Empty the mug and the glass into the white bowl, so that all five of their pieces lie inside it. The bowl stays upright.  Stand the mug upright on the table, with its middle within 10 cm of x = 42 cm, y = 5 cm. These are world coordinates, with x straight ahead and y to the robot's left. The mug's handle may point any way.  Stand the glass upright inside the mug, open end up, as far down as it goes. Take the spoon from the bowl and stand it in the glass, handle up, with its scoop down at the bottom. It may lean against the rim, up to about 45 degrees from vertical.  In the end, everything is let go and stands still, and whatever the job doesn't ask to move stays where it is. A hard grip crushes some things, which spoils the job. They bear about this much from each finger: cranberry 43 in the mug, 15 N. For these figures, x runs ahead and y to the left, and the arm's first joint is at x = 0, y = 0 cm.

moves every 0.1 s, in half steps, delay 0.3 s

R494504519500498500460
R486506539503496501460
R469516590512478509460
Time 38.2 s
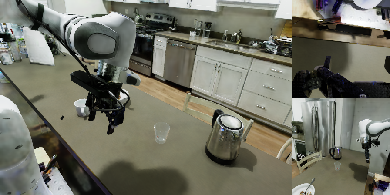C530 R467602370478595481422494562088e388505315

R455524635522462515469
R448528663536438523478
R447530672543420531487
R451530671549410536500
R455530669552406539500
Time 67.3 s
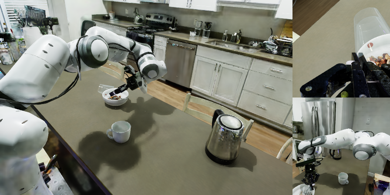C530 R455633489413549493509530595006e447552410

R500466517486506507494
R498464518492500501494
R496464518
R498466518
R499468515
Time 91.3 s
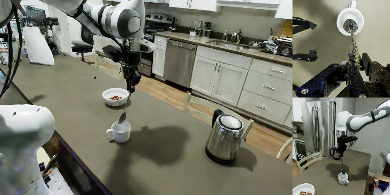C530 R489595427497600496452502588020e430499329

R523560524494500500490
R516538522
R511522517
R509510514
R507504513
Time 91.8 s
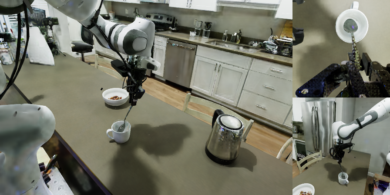C530 R491612429486599490452502588020e428499349

R505500513
R505500513
R503500514
R501502510
R501502508
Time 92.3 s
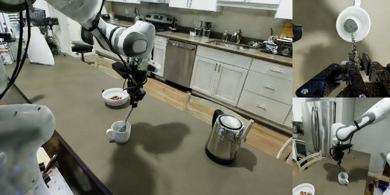C530 R492614429487599489452503587020e428499353

R501502504
hold
hold
hold
hold
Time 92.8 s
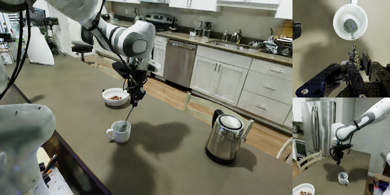C530 R492614431487599491452502588020e428499354

hold
R500500500500500500526
R499500498500500500526
R499500498500500500526
R499500498500500500518
R499500498498500501509
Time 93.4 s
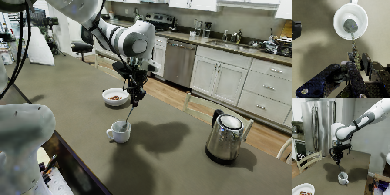C530 R492614431487599491452502588024e428499354

hold
hold
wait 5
R500480500501500502540
R501460502501500502540
R506418506501500502539
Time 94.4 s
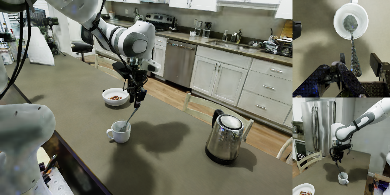C530 R492615431488599490452503588046e428499354

R509384507503500501530
R508384504502500499521
R508398497501500497512
R503436490
R502466489
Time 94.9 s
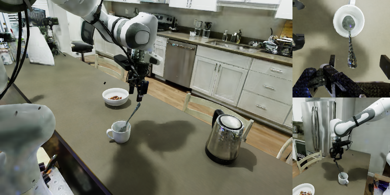C530 R493607432486598490452502588075e428499354

R500486487499504496500
R502494487496504495500
R502496487496504495500
R502496487498504494500
R500496489
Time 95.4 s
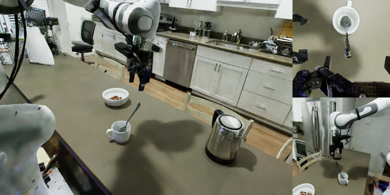C530 R494595434485599491450500587088e428499349

R497496492
R495500493
R494502496
R496504499
R498504501
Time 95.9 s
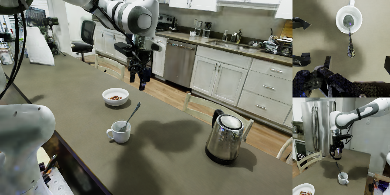C530 R494594432488599490451503587088e428498348

R501504504
R504504505
R504502505
R506502504
R506502504
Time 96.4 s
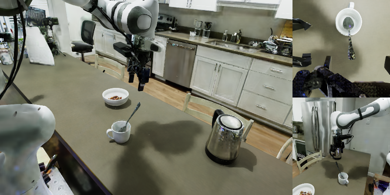C530 R493594431487599491452502587088e429498346

R503502503
R503502501
hold
hold
hold
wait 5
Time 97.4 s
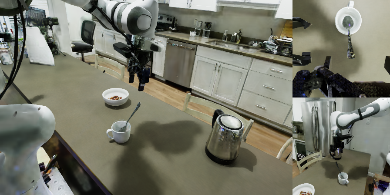C530 R494595432487599491451502587088e429498346

hold
hold
hold
hold
hold
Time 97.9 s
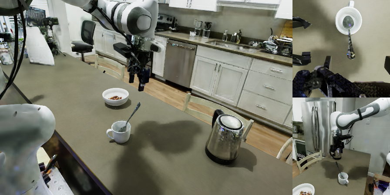C530 R494595432487599491451502587088e429498347

done
